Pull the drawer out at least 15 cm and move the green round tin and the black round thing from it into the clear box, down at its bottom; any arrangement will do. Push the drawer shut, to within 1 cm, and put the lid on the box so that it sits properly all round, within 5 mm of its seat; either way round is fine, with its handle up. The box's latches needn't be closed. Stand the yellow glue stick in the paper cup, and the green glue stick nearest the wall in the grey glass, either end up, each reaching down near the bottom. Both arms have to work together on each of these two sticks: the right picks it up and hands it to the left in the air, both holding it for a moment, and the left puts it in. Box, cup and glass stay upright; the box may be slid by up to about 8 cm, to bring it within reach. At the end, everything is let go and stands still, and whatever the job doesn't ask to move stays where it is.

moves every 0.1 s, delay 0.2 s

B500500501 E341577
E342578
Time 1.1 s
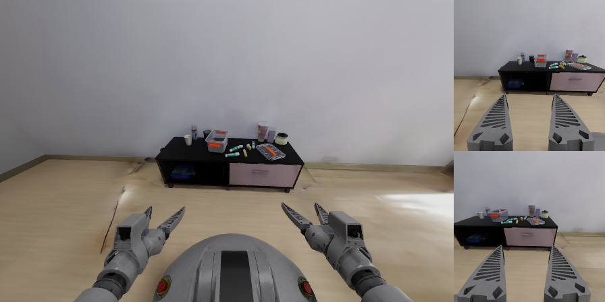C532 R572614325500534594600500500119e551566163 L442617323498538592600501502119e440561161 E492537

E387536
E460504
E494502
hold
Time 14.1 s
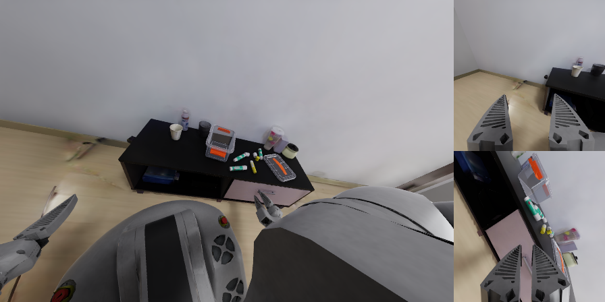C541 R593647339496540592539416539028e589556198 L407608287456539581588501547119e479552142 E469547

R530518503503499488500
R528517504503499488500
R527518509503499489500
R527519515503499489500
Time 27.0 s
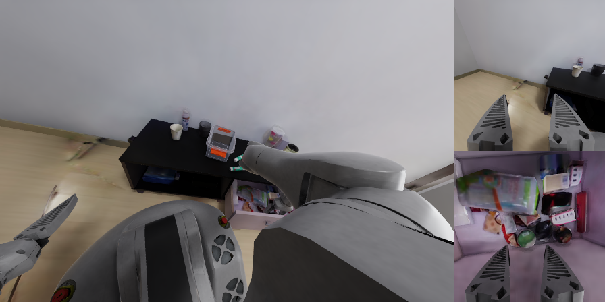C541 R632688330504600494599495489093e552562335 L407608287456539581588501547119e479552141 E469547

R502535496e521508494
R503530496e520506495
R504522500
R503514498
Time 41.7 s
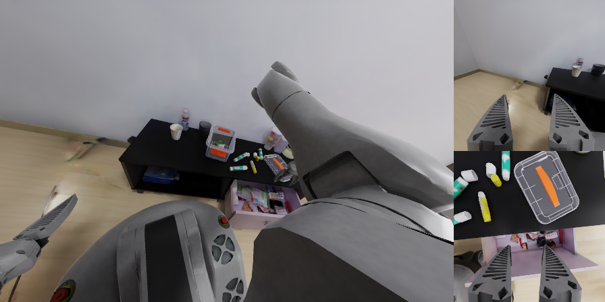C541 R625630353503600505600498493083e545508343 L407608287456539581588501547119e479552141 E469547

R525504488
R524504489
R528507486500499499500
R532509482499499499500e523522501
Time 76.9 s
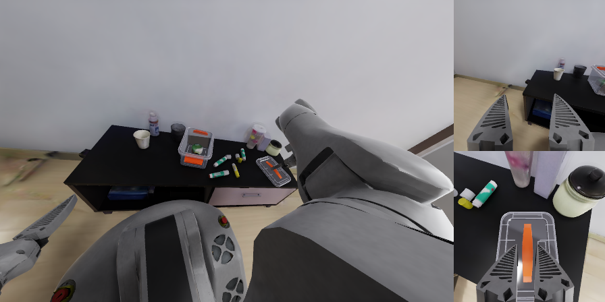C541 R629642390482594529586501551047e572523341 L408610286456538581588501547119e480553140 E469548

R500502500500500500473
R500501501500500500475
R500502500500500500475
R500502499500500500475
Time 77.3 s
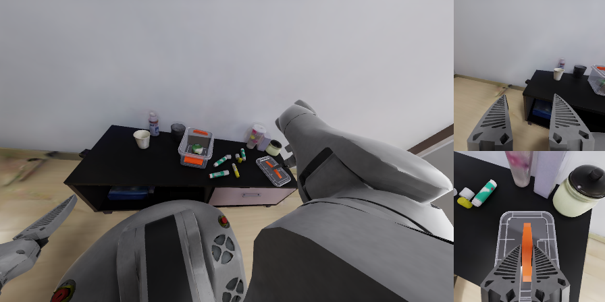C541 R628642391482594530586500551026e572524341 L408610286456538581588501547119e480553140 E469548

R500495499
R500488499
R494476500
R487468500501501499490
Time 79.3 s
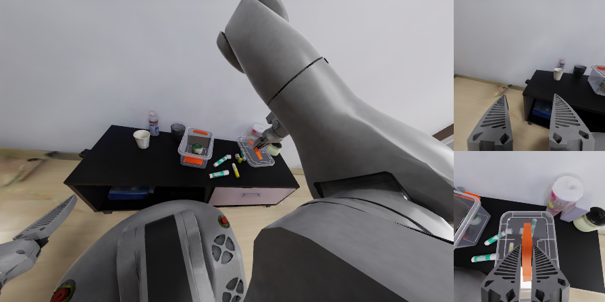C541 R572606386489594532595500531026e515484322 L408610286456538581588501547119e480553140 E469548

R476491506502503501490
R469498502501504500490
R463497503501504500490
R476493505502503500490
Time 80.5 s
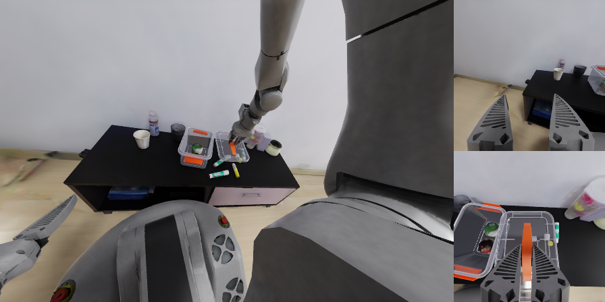C541 R537607387495594534598499518026e521463304 L408610286456538581588501547119e480553140 E469548

R475500502501502500490e507496499
R468501501500504500490e509495500
R462498503500505502490
R475499502501503501490
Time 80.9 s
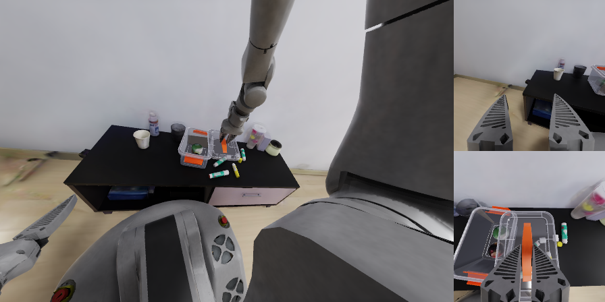C541 R525607387496594534599499513026e521462303 L408610286456538581588501547119e480553140 E469548

R476500501501503500490
R469501501500504500490e508499506
R464501501500503500490e512499510
R474498504501503502490
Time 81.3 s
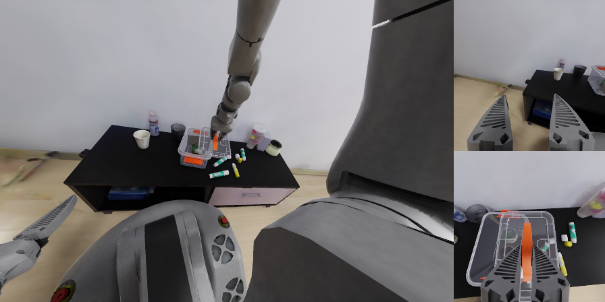C541 R514608387498594534600499509026e520462303 L408610286456538581588501547119e480553140 E469548

R479498504501503501490
R480500502500503500490
R481502499500502500490e505503508
R485504498e508502509
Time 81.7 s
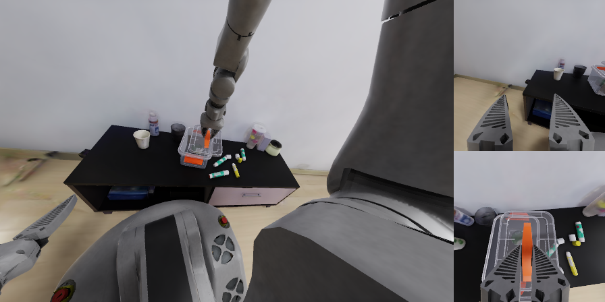C541 R504606389499594535600500505026e522462305 L408610286456538581588501547119e480553140 E469548

R488501502500502501490
R490500502
R491503498500502501490
R492504497
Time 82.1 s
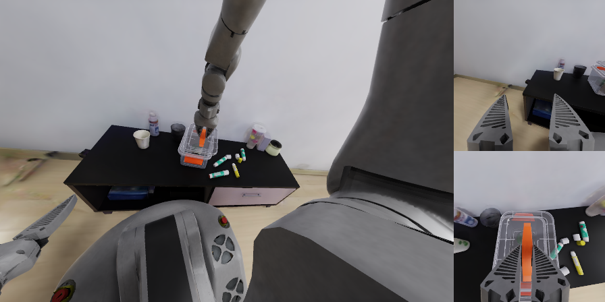C541 R499606389499594535600499504026e523463307 L408610286456538581588501547119e480553140 E469548

R494503499
R494502500
R493503499499501500490
R495503498
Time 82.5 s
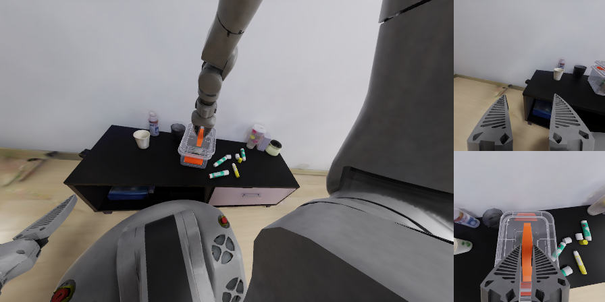C541 R497606389499593536600500502026e523463307 L408610286456538581588501547119e480553140 E469548

R497503497
R498503497
R498503497
R499503497
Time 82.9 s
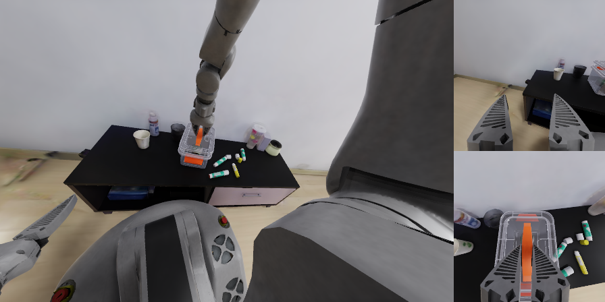C541 R496606389499594535600500502026e522464307 L408610286456538581588501547119e480553140 E469548

R500502498
R500502499
hold
hold
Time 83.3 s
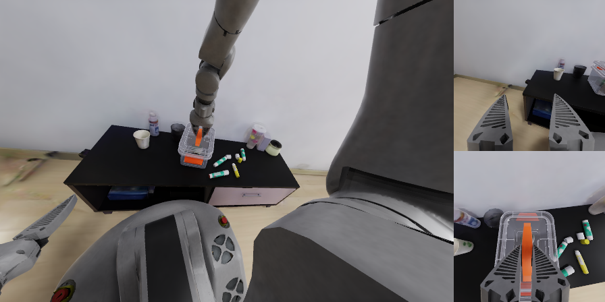C541 R496607389499594535600500502026e522464307 L408610286456538581588501547119e480553140 E469548

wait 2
R499506500
R499512500500501500490
R499513501
R500512501
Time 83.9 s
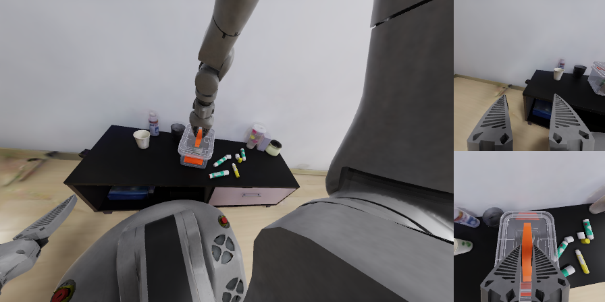C541 R496610388500594534600500501026e521465308 L408610286456538581588501547119e480553140 E469548

R499507501
R499504501
R500502501501500500523
R500501501501500500523
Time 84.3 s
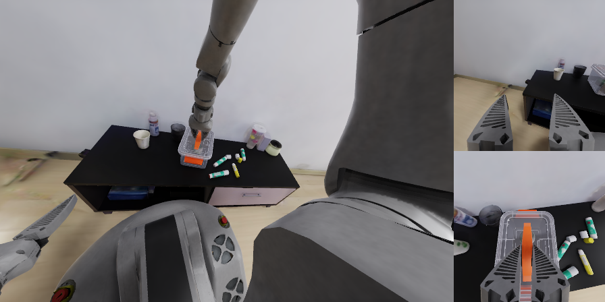C541 R496613388500594534600500501026e520467309 L408610286456538581588501547119e480553140 E469548

R500500500500500500520
hold
R500491500
R500483500
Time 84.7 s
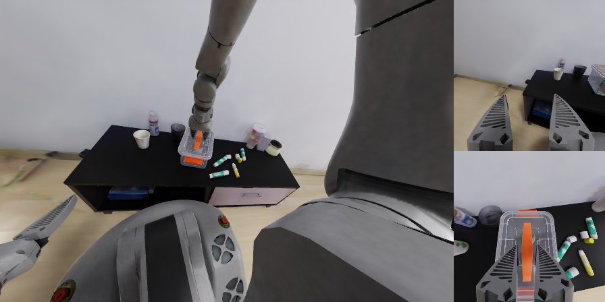C541 R495613389500594535600500501046e520467309 L408610286456538581588501547119e480553140 E469548

R510477499501499500494
R521476497501497500494
R532485495501497500500
R535493493501497500500
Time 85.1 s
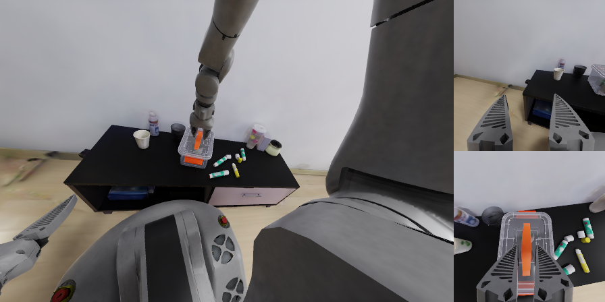C541 R499607387499594534600500503040e522463306 L408610286456538581588501547119e480553140 E469548

R537498493501496500500e521487495
R524497497501497500500e520491500
R523498497501498501500
R530499495502497500500
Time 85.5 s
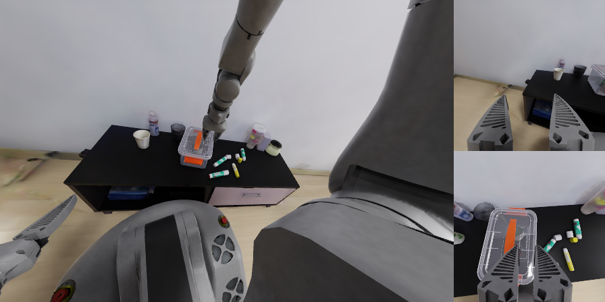C541 R511606383498594534600500507040e528458303 L408610286456538581588501547119e480553140 E469548

R537499492502496500500
R523498496e514494498
R522501496501498500500
R529504495501496500500
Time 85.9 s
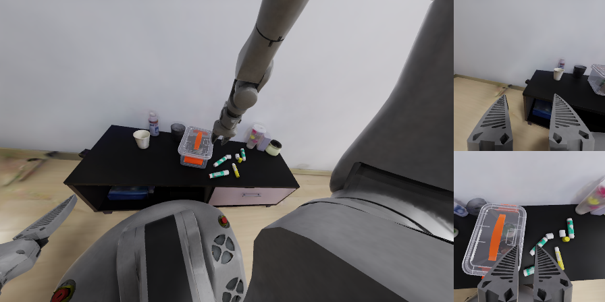C541 R522607380496593536599500512040e533456303 L408610286456538581588501547119e480553140 E469548

R535506492501496500500
R533510492501496500500
R532515491500496500500
R531517490500497500500e492510512
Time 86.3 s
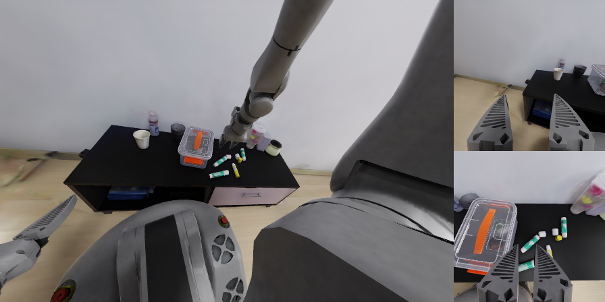C541 R534609378493593537599500517040e536456304 L408610286456538581588501547119e480553140 E468548

R530520491500497500500e485514515
R530523491500496499500
R528523490500496499500
R518516492e485518515
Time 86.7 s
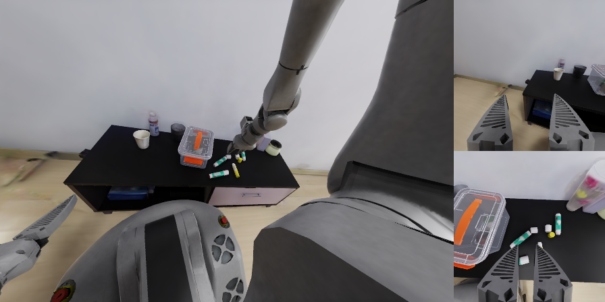C541 R546616375491592537598501521040e534460309 L408610286456538581588501547119e480553140 E468548

R515514493499498499500e481519513
R516513495
R515512495500498499500
R513510496e488518512
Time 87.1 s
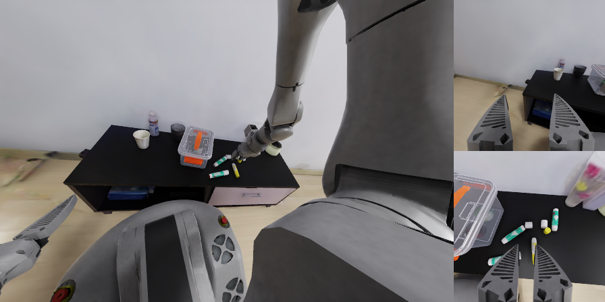C541 R553623373491593537597500524040e530467316 L408610286456538581588501547119e480553140 E468548

R510508496e483518509
R509507497
R508505498
R507504499500499500500
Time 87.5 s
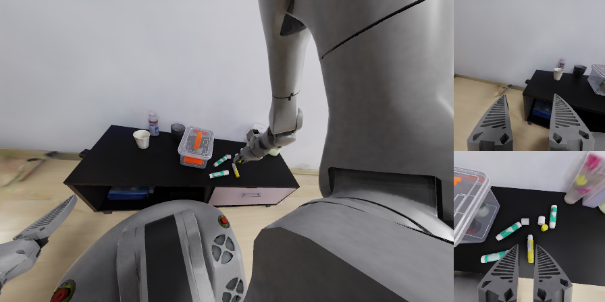C541 R556626372490593536597500526040e527472320 L408610286456538581588501547119e480553140 E468548

R506503499e490512505
R505504498e487513505
R507504498
R506502499
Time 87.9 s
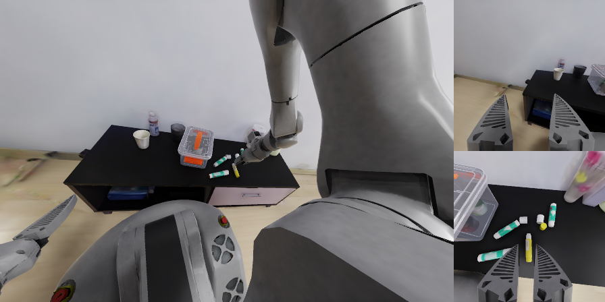C541 R558627371489593536596501527040e526475322 L408610286456538581588501547119e480553140 E468548

R503500500
Re497503500
R502499501e497503500
R502500501
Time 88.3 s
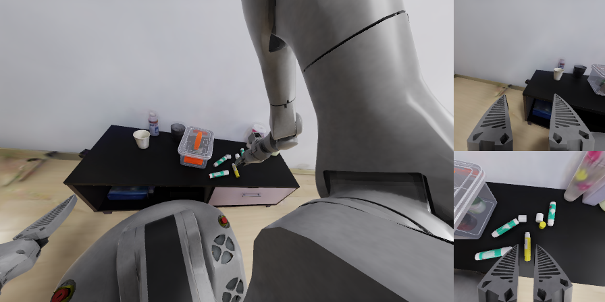C541 R559628371489593536596501527040e524477322 L408610286456538581588501547119e480553140 E468548

R502499501
hold
hold
hold
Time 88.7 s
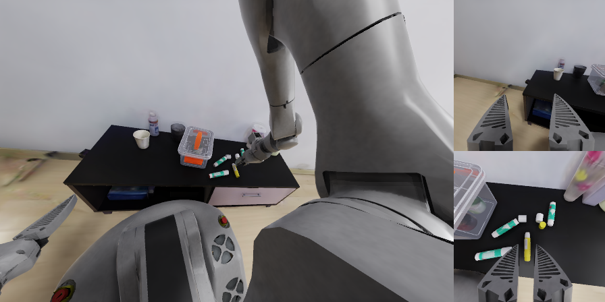C541 R559628371490593536596500527040e524477322 L408610286456538581588501547119e480553140 E468548

hold
R498509506 L503499502501501500460
R496518511 L506498505502503500460
R494528513 L512496510503505501460
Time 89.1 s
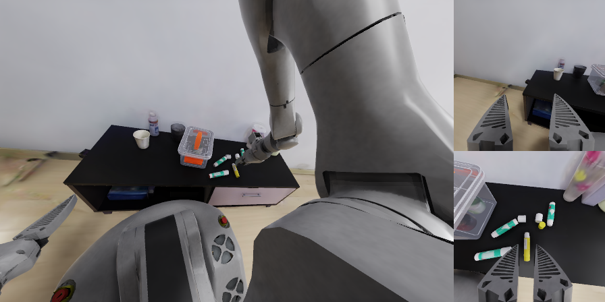C541 R559629372490592537596500526040e524479324 L408610286456538581588501547100e479553140 E468548

R494533514 L515494514504507502476
R496525509e496525513 L512494511504506501485
R498521503e495522510 L513494512504507502500
R499522499 L519493517506509502500
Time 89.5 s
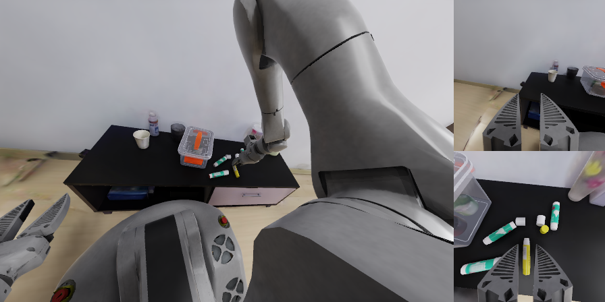C541 R557639378490592537597500526040e524487329 L412608290462534586592501540050e477554140 E468548

R498516499 L521491519507510502500
R499509499 L521491519506510502500
R498504500501499500460 L521491519506510502500
R498503500501499500460 L521490519507510501500
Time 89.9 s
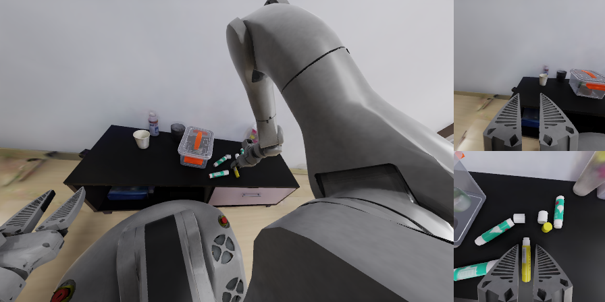C541 R558645378490593536597500526040e524492332 L421606296473527593596500528050e473557140 E468548

R499502500500500500481 L521490519507510501500
R499502499500500500481 L521491519507509502500
R499502499500500500481 L521490520507509502500
R498501499 L521490519506510502500
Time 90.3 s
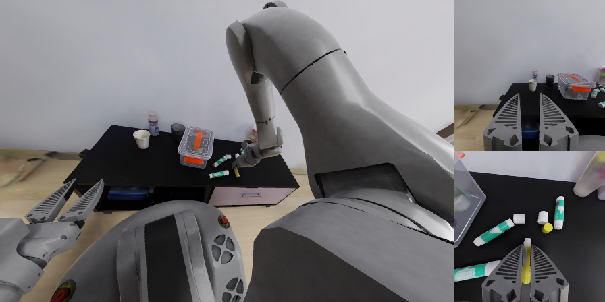C541 R557645378490592537596500527020e524493332 L429603304485518597599500515050e467563142 E468548

R498493498 L521490519506510502500
R498485498 L522490519507510502500
R494473499499501502490 L521491519507510502500
R490465499498502503490 L519491518506509502500
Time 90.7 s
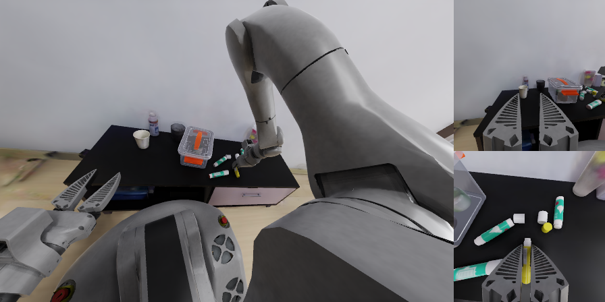C541 R558643378491592537597499526020e523490330 L438600311499510600600502501050e461570145 E468548

R491474501499502502490 L513492512504506501500
R483479499497505506490 L514492512505507501500
R474478495494509509490 L519492515506509501500
R479483499496507507490 L512493511504506501500
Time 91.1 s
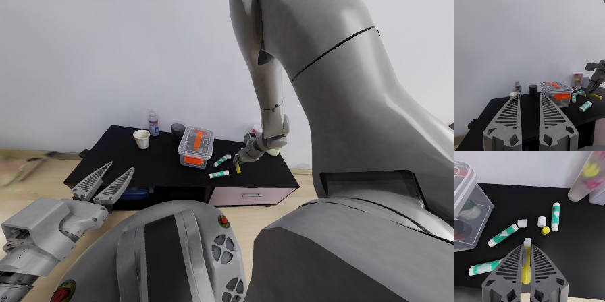C541 R554633376488593534598505521020e523481325 L445598316509504600599504491050e455576150 E468548

R477483499497507508490 L512492512504506501500
R471481496495510510490 L518492515506508501500
R478484499496507507490e519479491 L512493511505506501500
R478483499496508507490e522480491 L511492511505506502500
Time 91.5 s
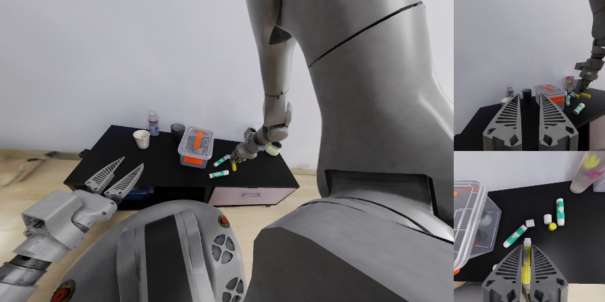C541 R546626374481594529598517507020e527473320 L451595322519498598598506481050e450581155 E468548

R471480496494511511490 L517492514505508502500
R477484499496507508490 L513493511504506501500
R477484499496507508490 L512492512504506501500
R471480496495511510490e521485490 L517492515506508501500
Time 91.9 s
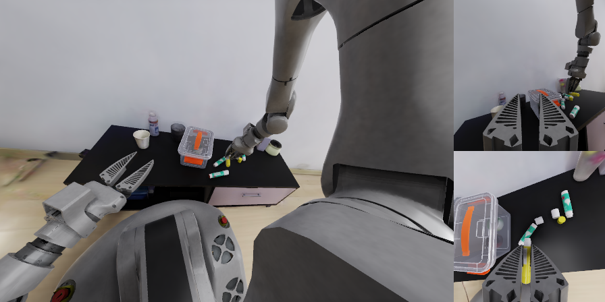C541 R538621373475593525596527494020e533466316 L456593326528493596596510473050e446586162 E468548

R478484498496508507490e521487492 L512492511505506501500
R477483498496508508490 L511492511504506501500
R471479497495511510490 L517492514505508501500
R478484497496507508490 L512493511505505501500
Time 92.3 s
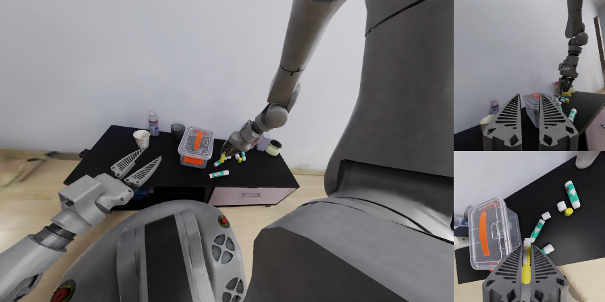C541 R529615371468592523591536479020e539461314 L462592330537488592593512465050e442591169 E468548

R478484497496507508490 L511492511505505502500
R472480496494510510490 L517492514505508502500
R478484497496507507490e515493494 L511493511504506501500
R478484497496507507490e514493493 L510492512505506501500
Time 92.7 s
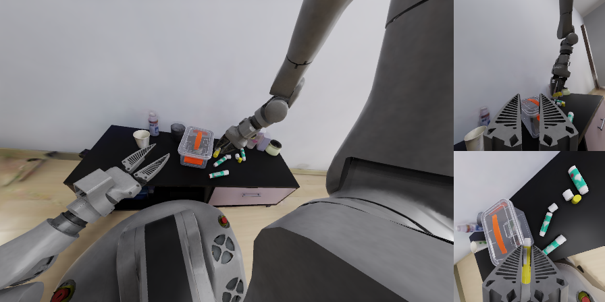C541 R520609369460589521582545464020e543459311 L469590335546484587589516457050e438595177 E468548

R472479497494511510490 L517491514506508502500
R478485496496507508490 L511491511504506501500
R479485496496506507490 L510491511504505501500
R475483495495509508490 L514493512505507501500
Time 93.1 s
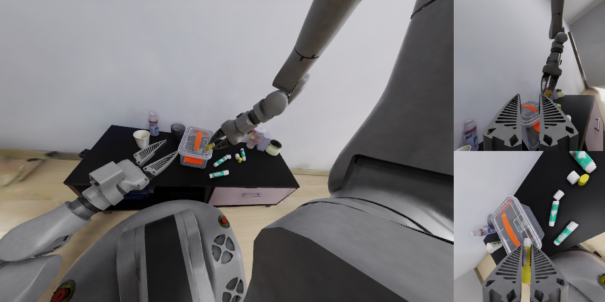C541 R512603368453586520572550452020e547456309 L474587340553480582584521450050e434598187 E468548

R478484495496507507490 L512492511505506501500
R483487495497505506490 L508492510504504501500
R484488496497505506490 L508493508503504500500
R485490496497505505490 L507494507503504500500
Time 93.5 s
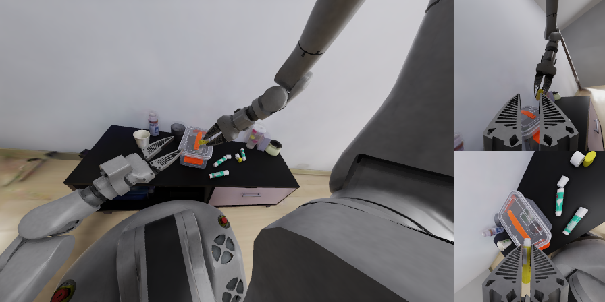C541 R504598366448583521561553441020e548455307 L479586344560477577580524445050e432600195 E468548

R488492497498504504490 L506495506503503500500
R490493497498502503490 L505495505503502500500
R492494497498502502490 L504495503502502500500
R492494498499502502490 L503496502
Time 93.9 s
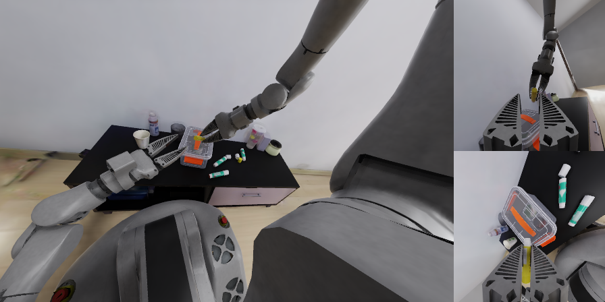C541 R500595365444580521554554436019e548454306 L482585346563475573577526442050e431600201 E468548

R493495498e507498497 L503496502501502500500
R493496498499501502490e508498498 L504497502
R494495500499502502490 L503497503502502500500
R495496499 L503498502
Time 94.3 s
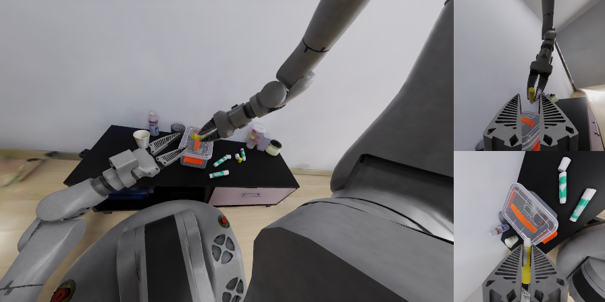C541 R498593365443579521551554433019e549454305 L483584347565474572576527441050e430601203 E468548

R496497498 L501496501
R497498499 L501497500
R497498499 L501498500
R497498499 L501498500
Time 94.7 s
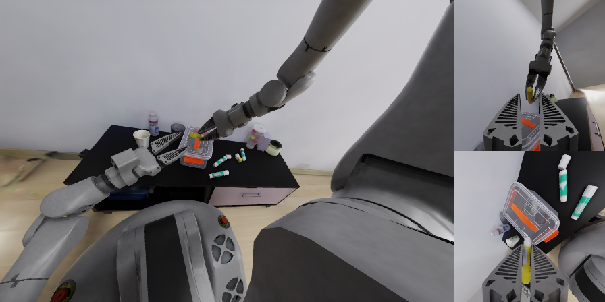C541 R497593365443579521550554432019e549453304 L484584348566474571575528440050e430601205 E468548

R497498499 L501498499
L500498499
hold
hold
hold
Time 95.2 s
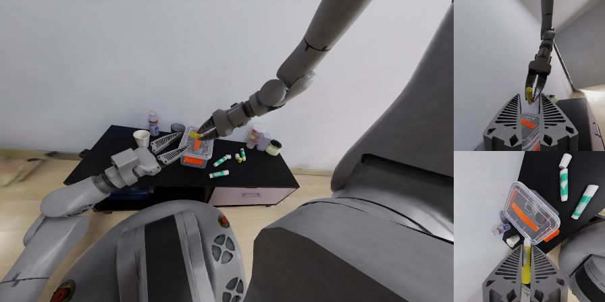C541 R496592364443579521550554433019e549453304 L484584348566473570575528440050e430601205 E468548

L502499502
L504498504
L510497511
L513497517
L515496519
L515496520
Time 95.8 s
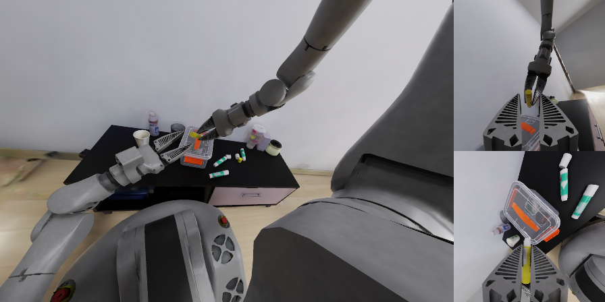C541 R496592364443579521550554433019e549453304 L488582351566472570575528440050e431601208 E468548

L510498515
L504500509
L501503505500500500460
Re505500501 L500504503500500500460
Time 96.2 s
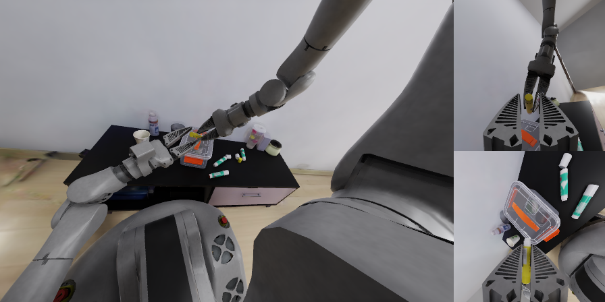C541 R496592364443579521550554433019e550453304 L492580356566472570575528440050e433602213 E468548

Re505500501 L500501501500500500469
L501501501499500500480
L501501501499500500480
L500501500500500500480
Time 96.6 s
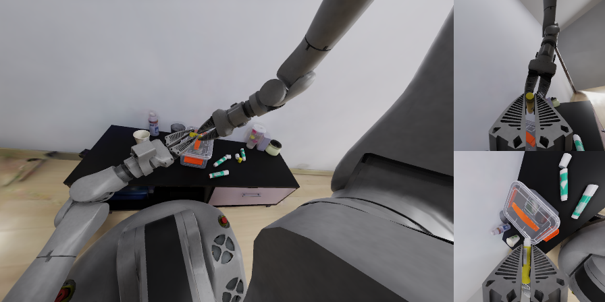C541 R496592364443579521550554433019e550453304 L492580356566472570575528440022e433602213 E468548

hold
hold
hold
R501499500
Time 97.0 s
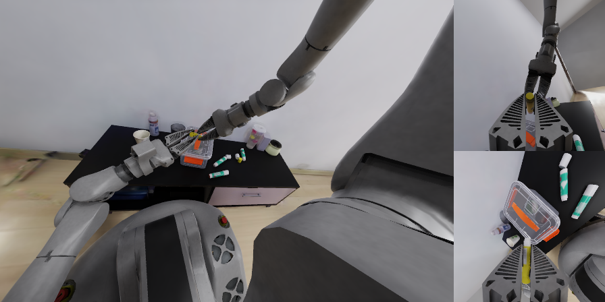C541 R496592364443579521550554433020e550453304 L492580356566472570575528440022e433602214 E468548

R501500500500500501532
R500500500500500501532
R507492498500500500526
R515483495500500500505
R525483499502498497496
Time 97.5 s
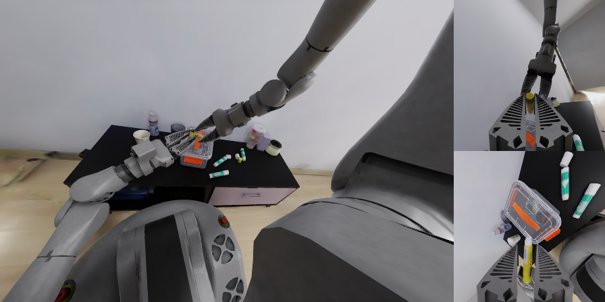C541 R497591364442579521549555432049e552452303 L492580356566472570575528440022e433602214 E468548

R532487504503495495500
R522492506502496496500
R519502511503496495500e500502504 L497501502498499501490
R526512515504493492500 L494502503497499501490
